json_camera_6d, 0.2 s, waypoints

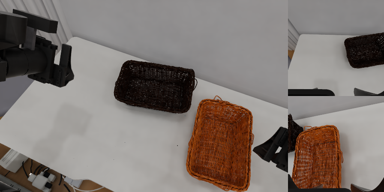R 359 175 656, -12 -18 98, 88 43 19, 56. L -231 -61 596, 27 -23 94, 93 33 -19, 73. Camera 802, 0 -52 -85
{"right": {"position": [0.359, 0.175, 0.656], "rotation": [0.458, -0.882, -0.106, 0.881, 0.434, 0.189], "gripper": 0.056}, "left": {"position": [-0.231, -0.061, 0.596], "rotation": [0.261, -0.918, -0.298, 0.926, 0.325, -0.190], "gripper": 0.073}}

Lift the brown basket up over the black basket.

{"right": {"position": [0.357, 0.185, 0.673], "rotation": [0.479, -0.875, -0.069, 0.863, 0.455, 0.220], "gripper": 0.056}, "left": {"position": [-0.231, -0.061, 0.596], "rotation": [0.261, -0.918, -0.298, 0.926, 0.325, -0.190], "gripper": 0.073}}
